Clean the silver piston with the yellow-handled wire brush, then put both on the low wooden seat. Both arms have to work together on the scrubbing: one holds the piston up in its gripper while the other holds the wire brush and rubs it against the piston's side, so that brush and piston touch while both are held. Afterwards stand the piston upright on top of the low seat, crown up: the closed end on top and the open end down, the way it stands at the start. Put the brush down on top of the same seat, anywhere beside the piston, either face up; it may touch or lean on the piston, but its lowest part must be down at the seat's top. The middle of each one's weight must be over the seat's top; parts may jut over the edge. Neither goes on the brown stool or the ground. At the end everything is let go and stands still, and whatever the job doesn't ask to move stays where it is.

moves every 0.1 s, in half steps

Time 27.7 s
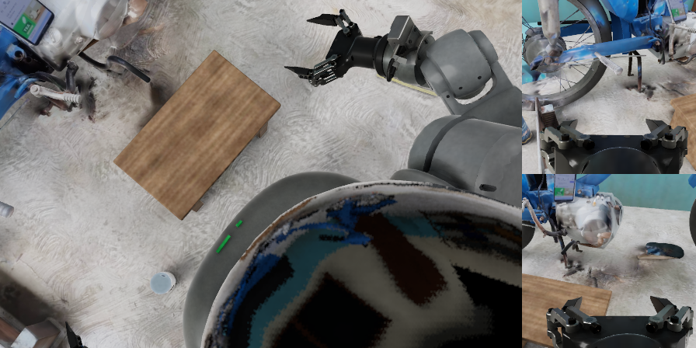C580 R514716347424555536543499590097e620681244 L408715219454559567583502555097e528682138

R507506502 L501506501500502500500
R514510501499500499500 L503510500500506500500
R532524503496500493500e540458515 L508524500497512500500e475466450
R544532504496498490500e553444523 L510534499494516500500e465456437
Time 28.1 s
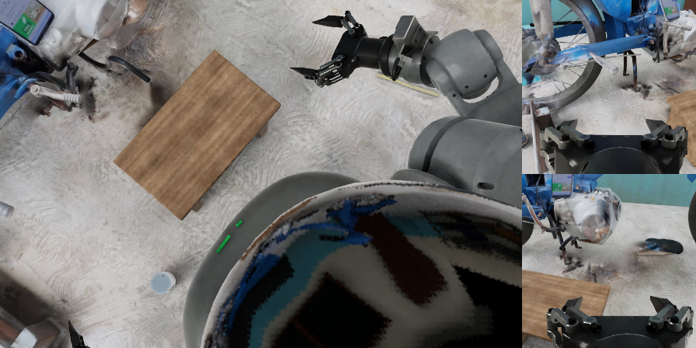C580 R519719347426557535543500591097e623677245 L409717220458559569587503550097e525680133

R563546505495496486488 L517550498492522497500
R575554509494498484489 L517554501493526498500
R587562511494500481481e537446518 L521564500493530498500
R594568510494498481487e540442524 L523572498490532498500e436482461
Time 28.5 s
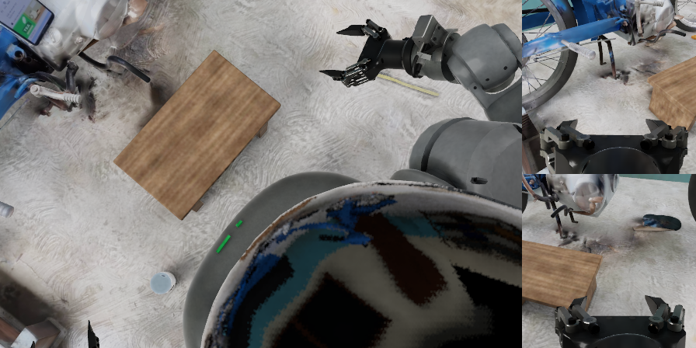C580 R534730348432566531541499591081e631667248 L413728221473562573595505531097e515676124

R597572510491498481481 L520574498490534498500e430484463
R599572511490498480487 L524574500490534498500
R599570511493498480481 L520572498492532500500
R599568511493498480487 L523570501493534498500
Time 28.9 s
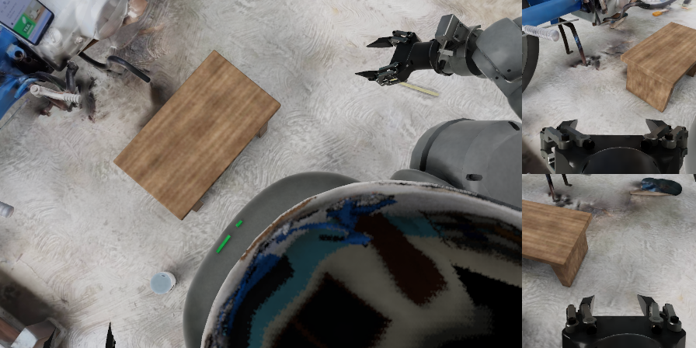C580 R554744349441577526539499592059e635660253 L418742222492567574600507505097e500674119

R599570509491498481483 L520572501490534498500
R597570510493498480488 L518572500490534498500
R599572509493498480493 L521570500492534500500
R596570506491498481500 L520570498492534500500
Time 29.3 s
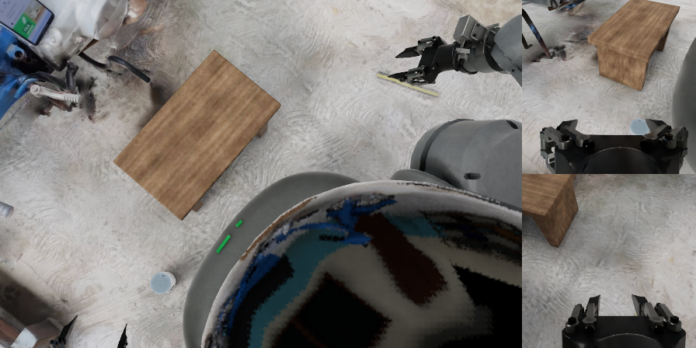C580 R574759351452585521537498593046e638657259 L423756223511571570598506479097e485675119

R597570507490498480500 L521570500490534498500
R597570507491498481500 L518570500490534498500
R596568508491498481500 L521568500492532500500
R596570506491498481500 L520568498492532500500
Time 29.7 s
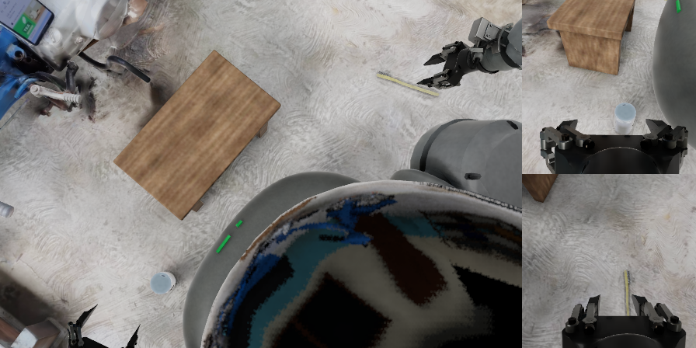C580 R594773353464592515536499593046e639656267 L428770224527575560589504455097e471679123

R582560508493496483500 L518562500493530498500
R575554506492498485500 L511554498492526500500
R559544506495498488500 L510544496493520498500
R554540503495500488500 L510536499494518500500
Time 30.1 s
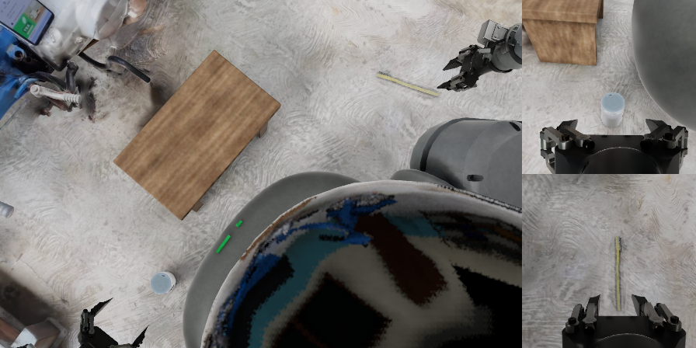C580 R608783354474596510535500594046e639657274 L431780224538577551579501439097e462683129

R530522503498500494500 L506522498497510500500
R510506502 L504508502e490496501
Le492494497
hold
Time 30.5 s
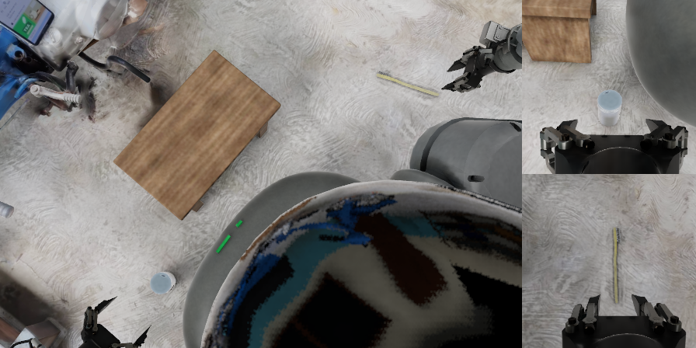C580 R611785354475596510535500594046e639658276 L432782224540577549578501437097e460683131

hold
hold
R491518505 L505512509
R484534509 L514526519
R477550510 L528542531
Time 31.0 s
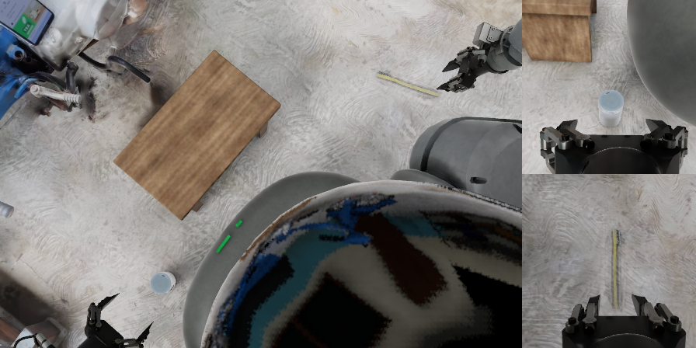C580 R608789355475596510535499594046e638661278 L433785227539578549578501437097e461686133

R475562511 L533550537
R477554507 L528542531
R483550505 L524538527
R484548506 L520538525
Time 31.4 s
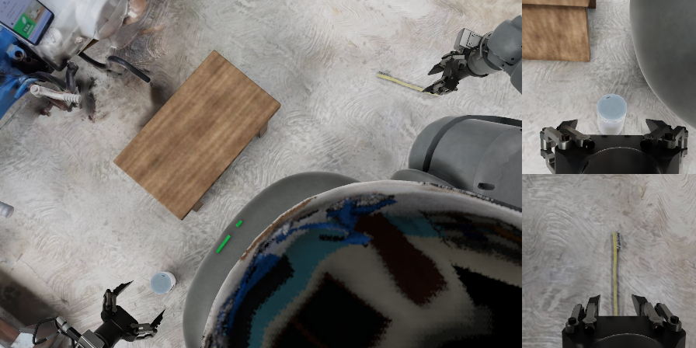C580 R603800357475596510534499594046e634669282 L438794233539578549578501437097e463691138

R486542505 L521534524
R490534504 L516528518
R496520501 L509516510
R499514501 L509512508
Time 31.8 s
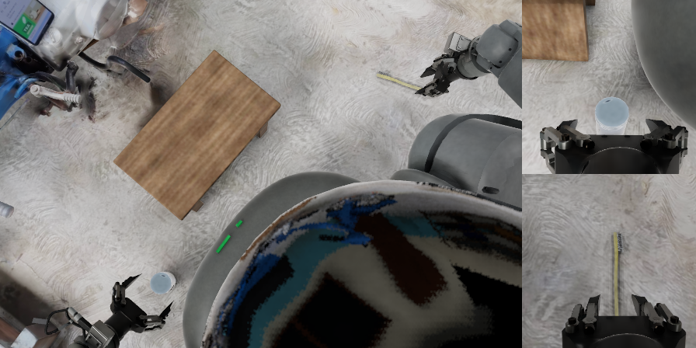C580 R601806358475596510534500594046e631673285 L441799236539578549578501437097e464694141

R499512501 L508514509
R497512500 L509514510
R497510500 L508512509
R497510500 L507512507
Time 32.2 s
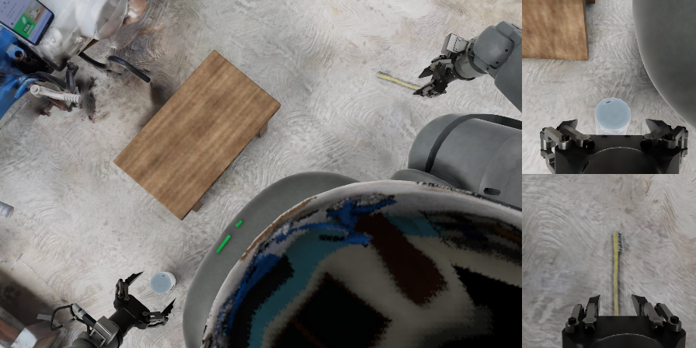C580 R601808359475596510534499594046e630674285 L442801238539578549578501437097e464696143

R500510500 L507510507
R499508499 L507510507
R499508499 L507510507
R499506499 L507508505
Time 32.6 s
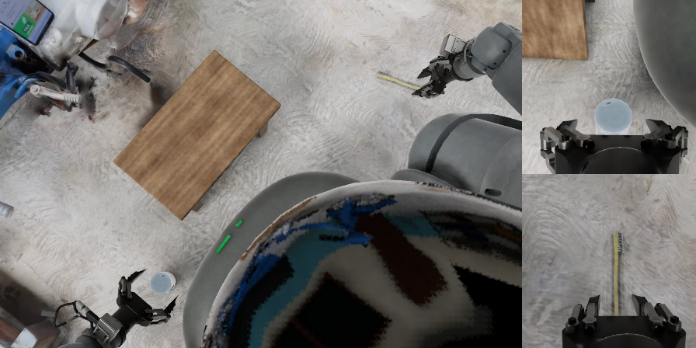C580 R600809359475596510534499594046e629675286 L443803239539578549578501437097e465697144

R500504500 L504504502
hold
hold
hold
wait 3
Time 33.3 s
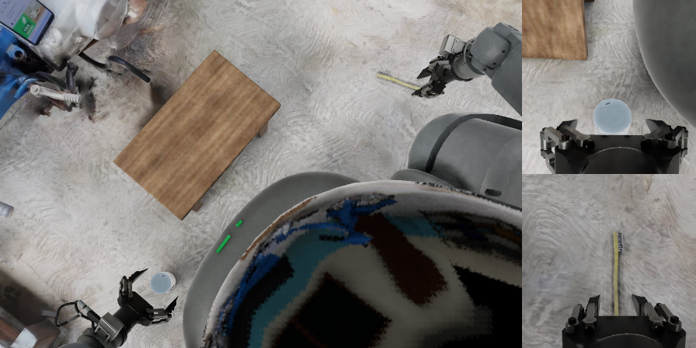C580 R600810359475596510534500594046e629676286 L443803239539578549578501437097e465697144

R501508499500500500482 L501498501500500500477
R504514499500500500482 L500496500500500500477
R504510499500500500460 L500496500500500500460
R501504499500500500468 L501498499500500500460
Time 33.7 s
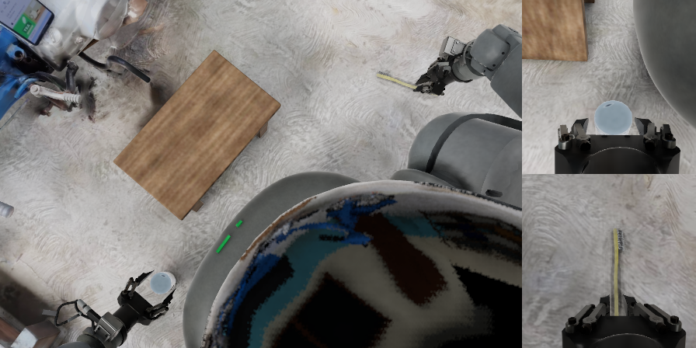C580 R601811359475596510534499594012e628677286 L444803239539577550578501437058e465697144

R500500500500500500481 L500500497500500500460
R500500500500500500495 L500500497500500500460
R500500500500500500495 L500500497500500500460
R500500500500500500495 L500500497500500500460
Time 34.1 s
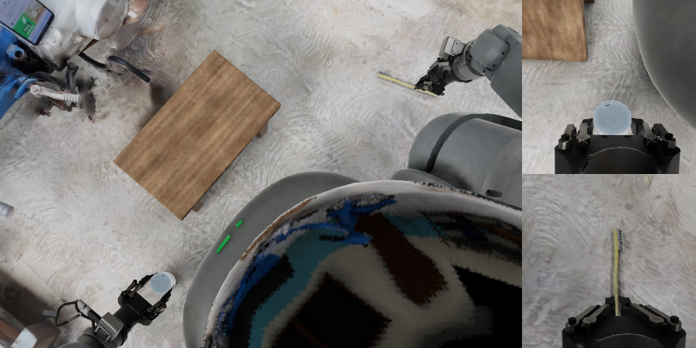C580 R601811359475596510534499594006e628676286 L444803239539577550578501437050e465697144

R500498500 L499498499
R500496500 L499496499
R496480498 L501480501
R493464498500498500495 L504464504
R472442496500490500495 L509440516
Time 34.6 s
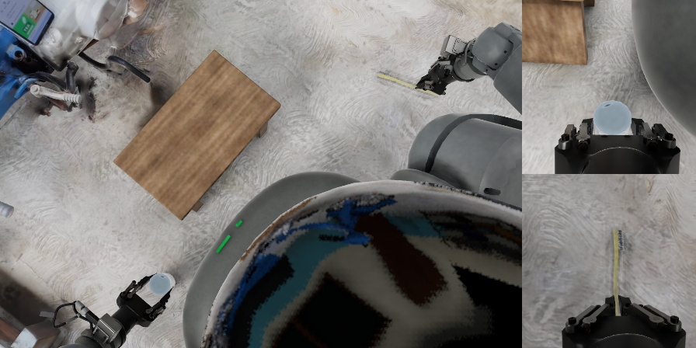C580 R600807357475597509533500594006e631673285 L444798239539578549578500437050e465695141

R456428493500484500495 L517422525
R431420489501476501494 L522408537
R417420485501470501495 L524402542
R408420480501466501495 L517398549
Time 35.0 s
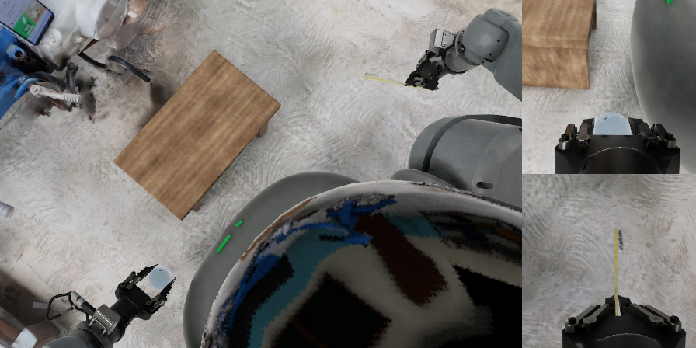C580 R587792354474597504516500599006e635664286 L448780245539578549578500437041e465692137

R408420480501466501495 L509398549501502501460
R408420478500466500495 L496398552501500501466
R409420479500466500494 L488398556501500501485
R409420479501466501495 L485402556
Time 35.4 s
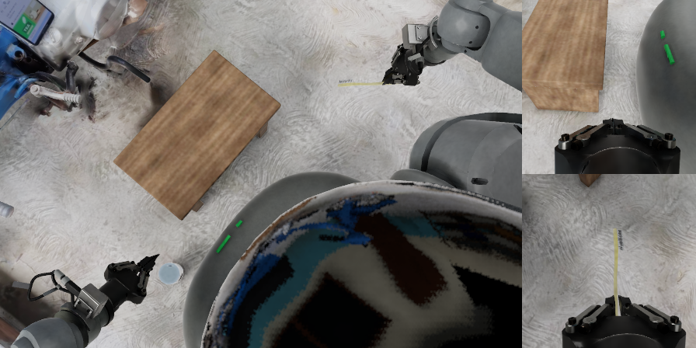C580 R570776349474597498493500600006e638657291 L447760255539578549578499438000e461691138

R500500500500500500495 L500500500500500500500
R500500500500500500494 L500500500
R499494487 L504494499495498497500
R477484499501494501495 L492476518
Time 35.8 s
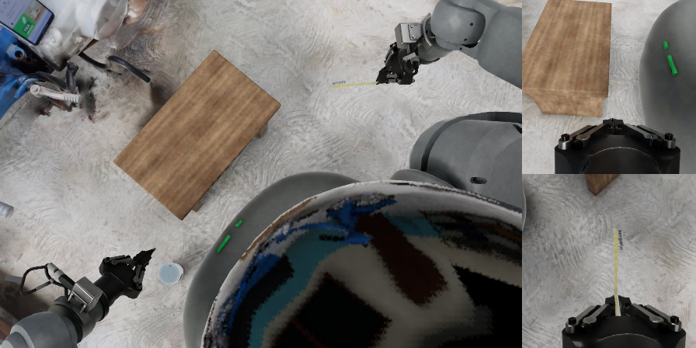C580 R567774348474596498490500600006e638655293 L447758257539578549579499438000e459691139

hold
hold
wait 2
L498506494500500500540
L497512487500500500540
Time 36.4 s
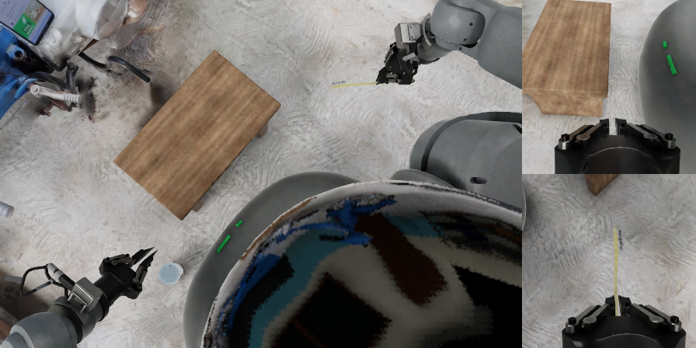C580 R567774348474597498490500600006e638655293 L447758256539578548578499438018e459691139

L490526471500500500540
L485536462501500499540e487470474
L478552445500500500540e488464468
L474564429499500501540
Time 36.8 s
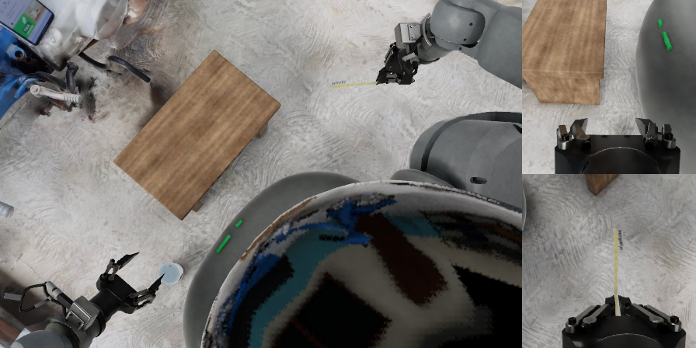C580 R567774348474597498490500600006e638655293 L443766248539578549578501437076e458686134

L477566426499498499527
L473566428499498499513
L475558439
L479548446
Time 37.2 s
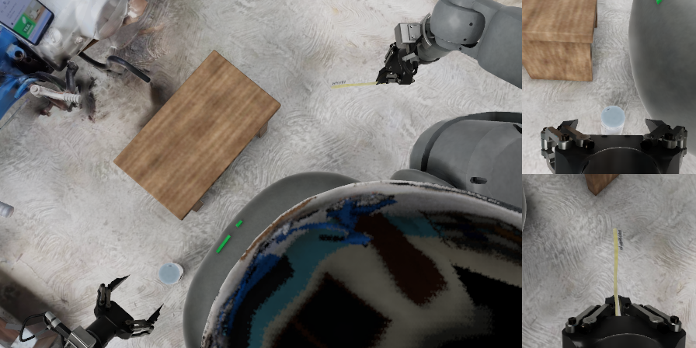C580 R567774348474597498490500600006e638655293 L439778235540578549577501437095e460684131

L487532464
L489522475500500500500
L494510490
L496506496
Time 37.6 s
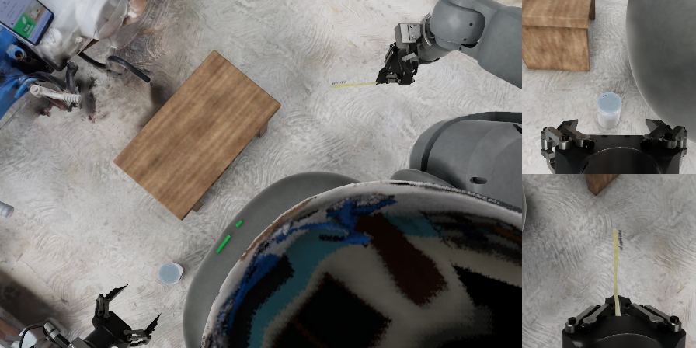C580 R567774348474597498490500600006e638655293 L437781230540578549577500437095e460684131

hold
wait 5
L506514510
L514528519
L527544530
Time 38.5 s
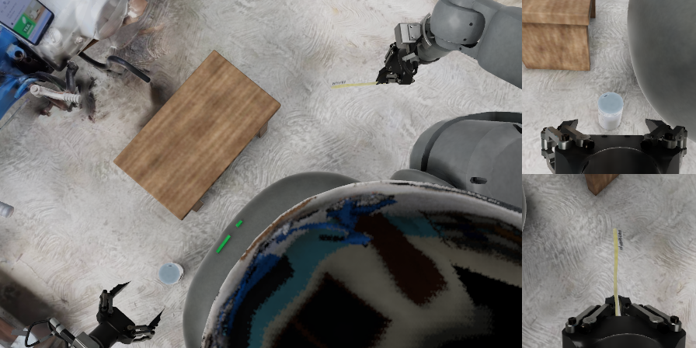C580 R567774348474597498490500600006e638655293 L439786233539578549577501437095e461687134

L528554534
L525544528
L521538524
L518536524
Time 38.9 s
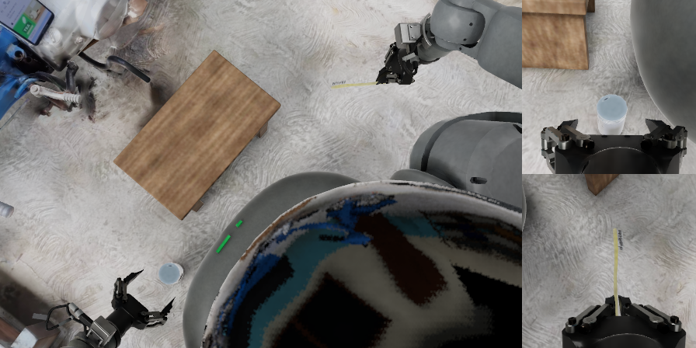C580 R567774348474597498490500600006e638655293 L443795239539578549577501437095e463692139

L520532522
L515526516
L508516509
L507512507
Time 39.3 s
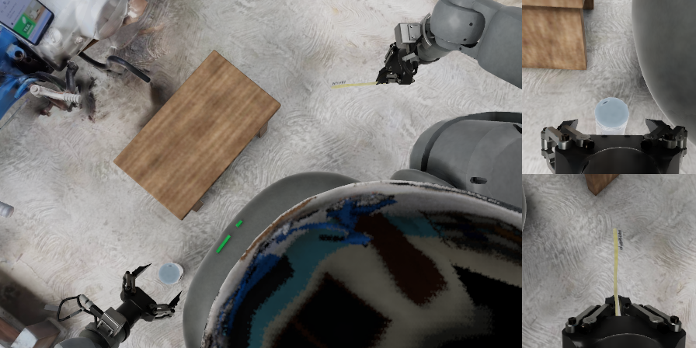C580 R567774348474597498490500600006e638655293 L446799242540578549577501437095e464695143

L508514509
L509512510
L507510507
L504510507
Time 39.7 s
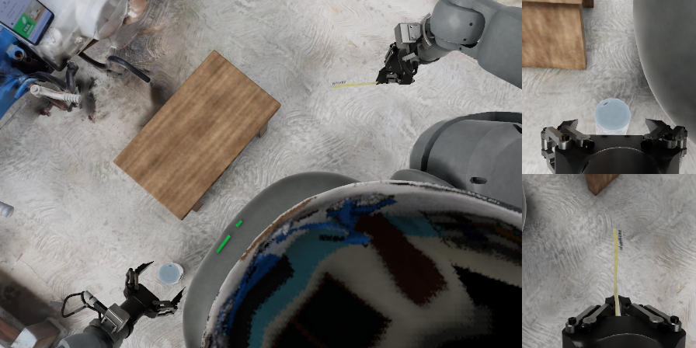C580 R567774348474597498490500600006e638655293 L447802243540578549577501437095e464697144

L507510507
L508508506
L505508506
L503504503
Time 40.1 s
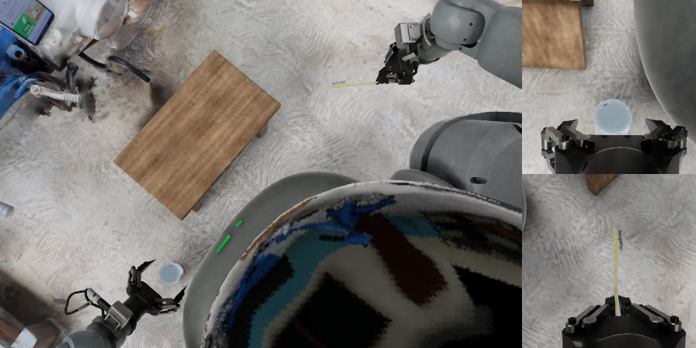C580 R567774348474597498490500600006e638655293 L448803244540578549577501437095e465698145

hold
hold
hold
L501498501500500500478
L501498501500500500478
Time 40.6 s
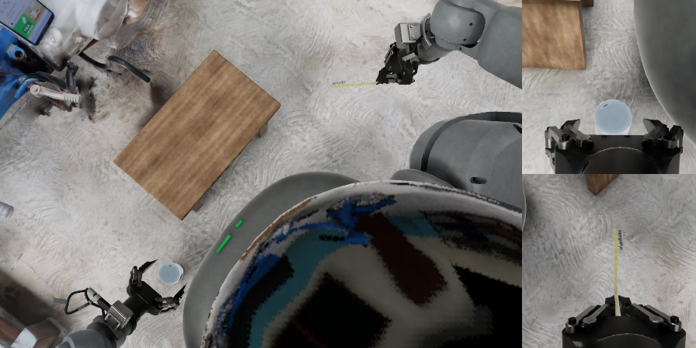C580 R567774348474597498490500600006e638655293 L448803245540578549577501437083e465698145

L501498499500500500460
L501500499500500500460
L500500500500500500460
L500498500500500500460
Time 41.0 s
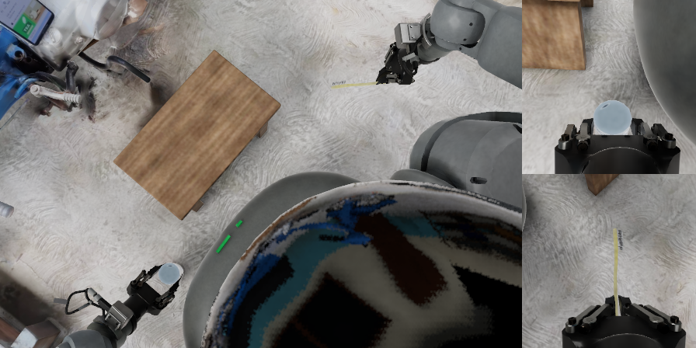C580 R567774348474597498490500600006e638655293 L448803245540578549577501437049e465698145

L500500500500500500460
L500500500500500500460
R493494501500496500495 L500498500
R484488501 L500494500
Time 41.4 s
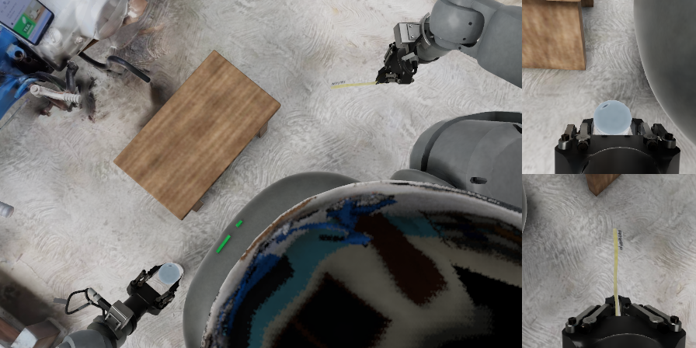C580 R567774348474597497489500599006e637654294 L448803245540578549577501437049e465697145

R463476504500488500495 L501478501
R446466505500482500495 L501464501
R429454510501476501495 L506440510
R423450507501474501495 L512420516
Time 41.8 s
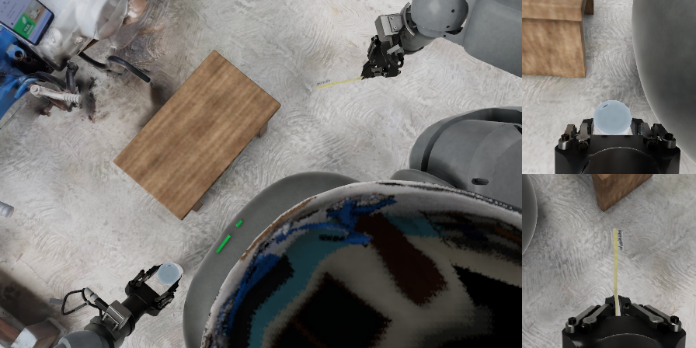C580 R556766349475597494476500597006e635653303 L449794245540578549578500437049e465695141

R419448508500474500495 L514404528
R419450505499474501495 L514396533
R418458498501474501495 L506394540
R420466488500474500495 L498396542
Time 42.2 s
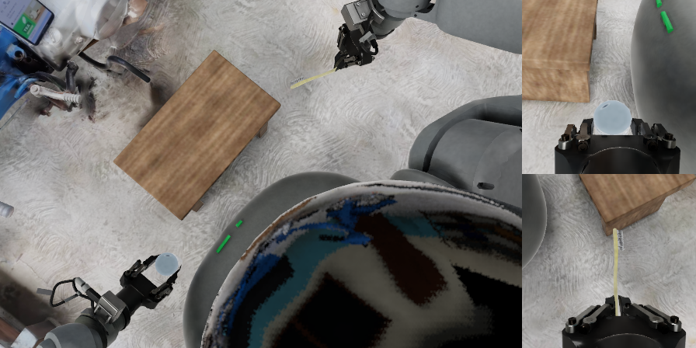C580 R539757350475596489459500591006e629649317 L451774251540578549578499437049e463691138

R418476474500472500495 L485396546
R420486467501472499495 L479396548
R422492457499472499495 L479400551
R429496456499472496495 L480404553
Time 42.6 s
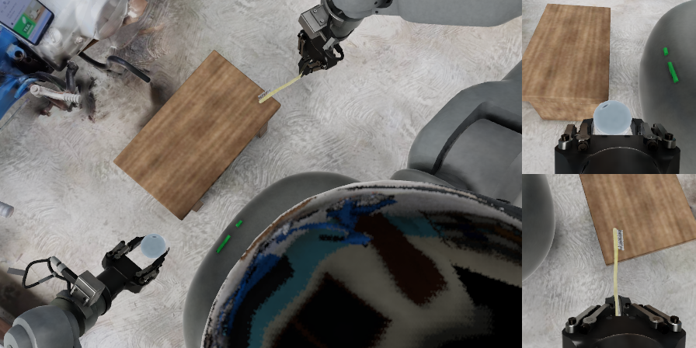C580 R521753345477596486442498582006e617646333 L448754261540578549578500437049e456691142

R433502452499474496495 L488424564e440496535
R419504439494476500495 L497442575e438498545
R410500441494476502495 L512470586
R410496447497474503495 L520484600
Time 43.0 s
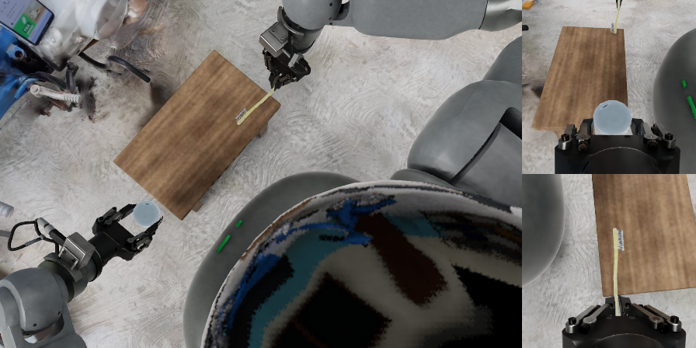C580 R506752336482597482428499570006e606663336 L448744277539578549578501437049e446693153

R411496448497474503495 L525494603
R411496448496474501495 L521494605e469520592
R415496453496478501495e411536529 L524496605e471514593
R416496454497480503495e413518532 L522498603
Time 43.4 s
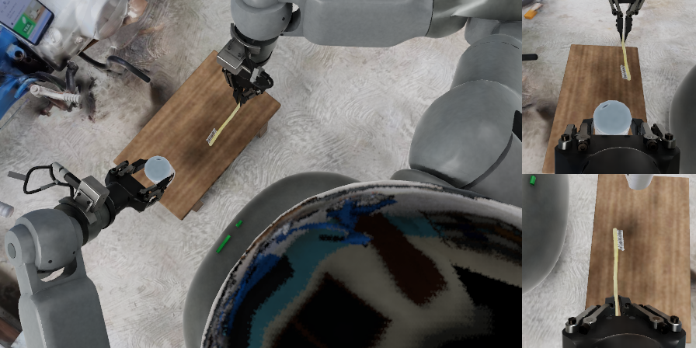C580 R488751328484596478418499557006e589674340 L453743299539578549577501437049e441699172

R436500464500484500495 L519500588
R445500466499488499495 L513500572
R459498475499494499495 L506500546
R468498483e465486521 L504500526
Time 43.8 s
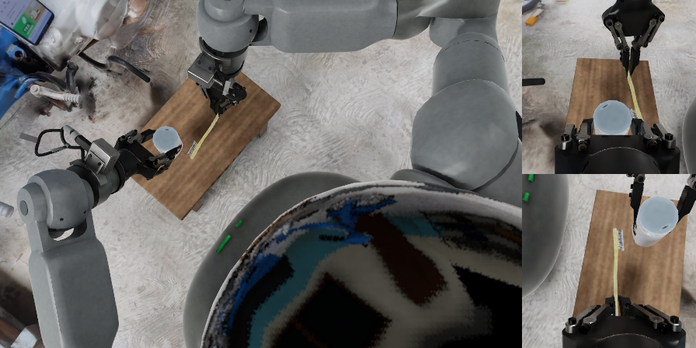C580 R478750322486596477414500551006e578677343 L455743311540577549577501437049e441701185

R484498491e482480519 L499502511
L500500506
hold
hold
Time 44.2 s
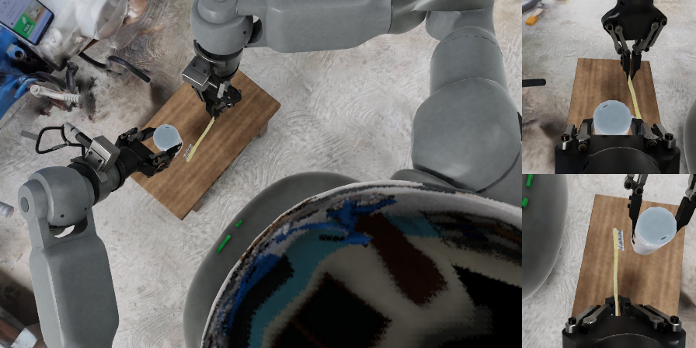C580 R477750321486596477414500551006e576675345 L455743312540578549577501437049e441701186

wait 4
R494500502
R486500505
R480500502
R479500500e481480517
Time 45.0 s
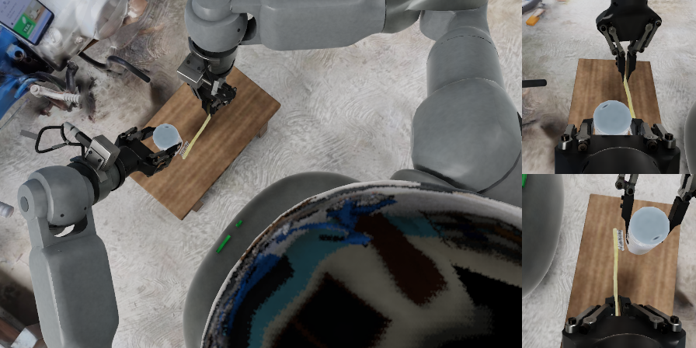C580 R474750322486596477414500551006e573675345 L455743312540578549577501437049e441701186

R481500488e482476519
R490504480
R499504493
R506500513
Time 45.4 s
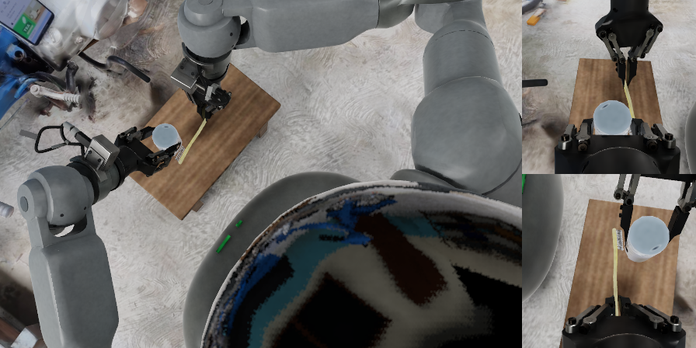C580 R473750321487596477414500551006e571672347 L455743312539578549578501437049e441701186

R514500531e516470515
R515500532e516466515
R506502510
R491502481
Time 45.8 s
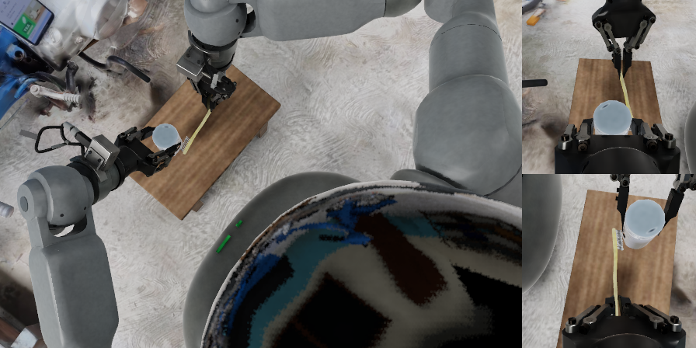C580 R475750325487597478414500551006e573668349 L455743312539578549577501437049e441701186

R481500466
R479498465e478496506
R494498490e494484511
R509500516
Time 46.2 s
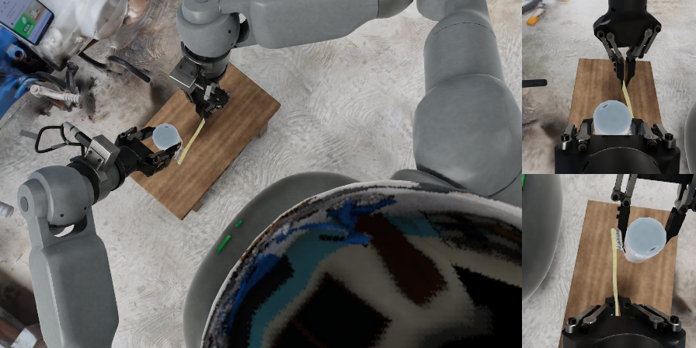C580 R473750321487596477414500551006e570667350 L455743312539578549577501437049e441701186

R517502531
R515500532
R500500506
R487500482e487492506
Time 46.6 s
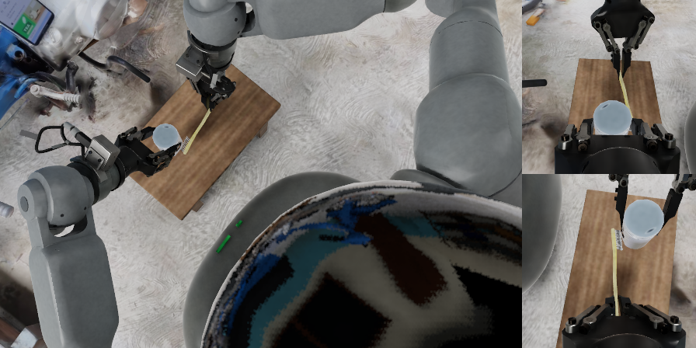C580 R474750325487597477414500551006e572666351 L455743312539578549577501437049e441701186

R481500466e480494507
R484500466
R495500488
R505498514
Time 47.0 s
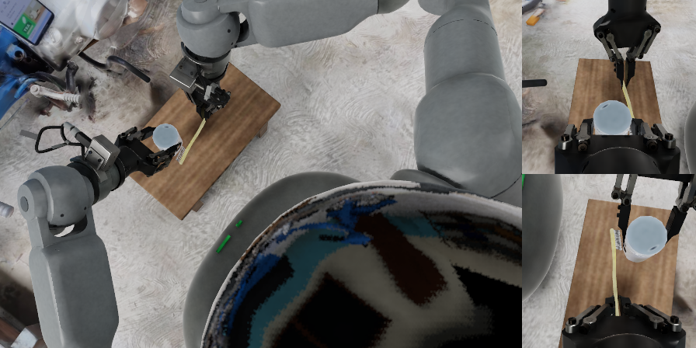C580 R473750321487596477414500551006e570665351 L455743312540578549577501437049e441701186

R512498529
R512498532
R501500507
R490500482e488492505
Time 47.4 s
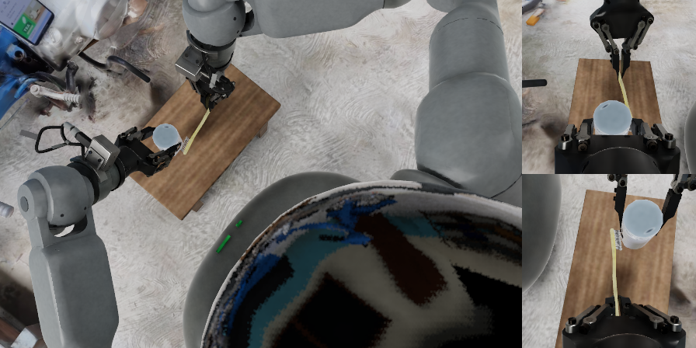C580 R474750325487597478414500551006e571664352 L455743312539578549577501437049e441701186

R484498466e478494506
R482500465
R492500485
R502498506
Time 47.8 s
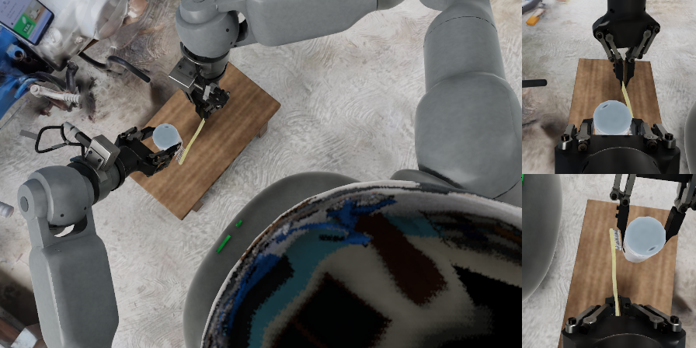C580 R472750321487596477414500551006e569663352 L455743312540578549577501437049e441701186

R507498517
R503498513
R504500510
R504500510
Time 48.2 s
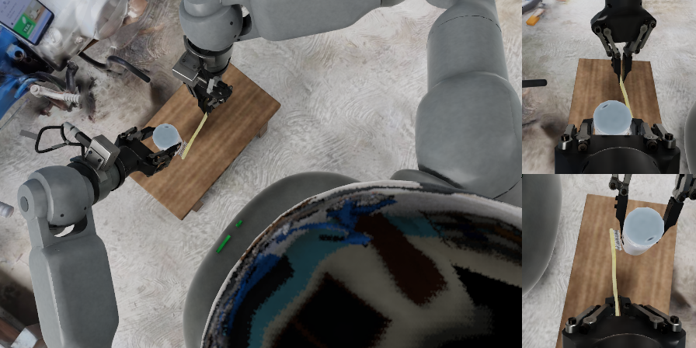C580 R474750324487597477414500551006e570662353 L455743312540578549577501437049e441701186

R505498512e505482506
R505498509e504480507
R508502512
R504502507
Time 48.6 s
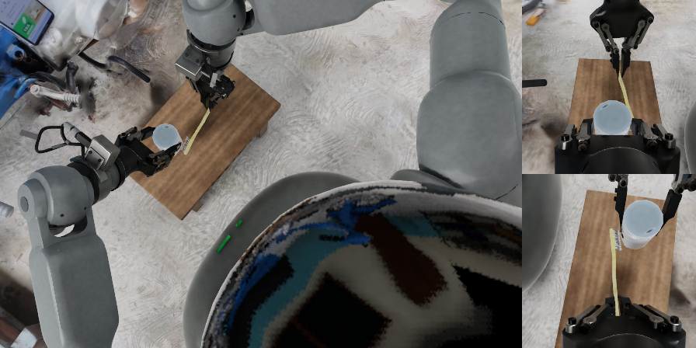C580 R475750326487597477414500551006e571660354 L455743312540578549577501437049e441701186

hold
hold
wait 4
R510508499 L500502500
R523514498 L500504500
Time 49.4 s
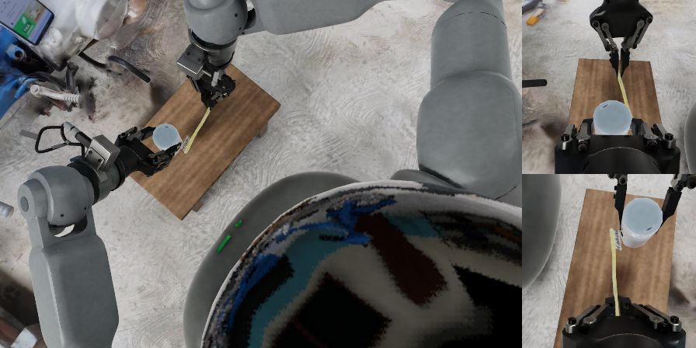C580 R475751326486596477414499551006e572659353 L455743312540578549577501437049e441701186

R536530498 L500522500
R537540499 L499538499
R526528499 L497532497
R515526502 L497526500
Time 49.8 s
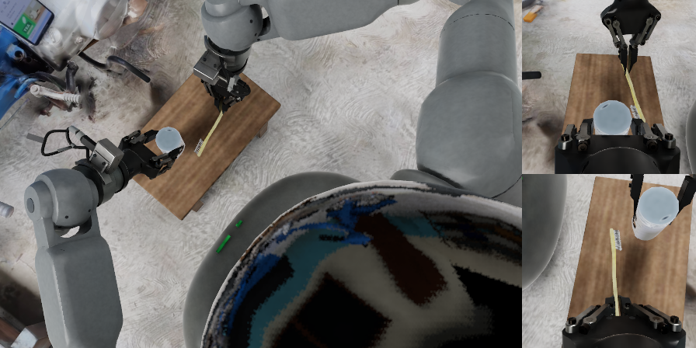C580 R481757326486596477414500551006e576660352 L456748312540577549577501436049e442702185

R508530503 L497524503
R513532502 L499528499
R508526500 L496524498
R506518500 L497516500
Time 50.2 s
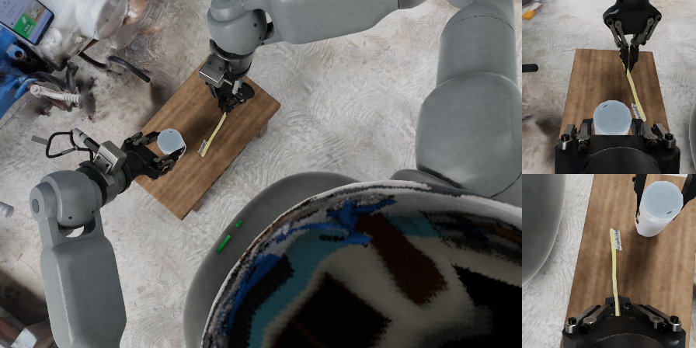C580 R482762327486596477414500551006e577661352 L456753312540577549577500437049e443702185

R504514499 L497512500
R504514499 L497510500
R504514499 L497512500
R504514499 L497510500
